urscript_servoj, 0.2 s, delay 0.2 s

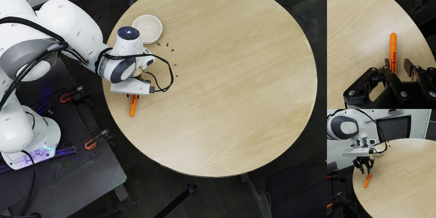R joints 1 17 -3 -150 -27 156 -29, 376 -26 73, -16 -19 -97, -78 62 0, 38. Camera 249 -463 1316, 15 25 -96, 85 -52 0
servoj([0.0249, 0.2927, -0.0549, -2.6142, -0.4675, 2.7167, -0.5051])
rq_move(147)

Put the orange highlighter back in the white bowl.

servoj([0.0214, 0.3046, -0.0496, -2.6071, -0.4663, 2.7182, -0.5003])
rq_move(146)
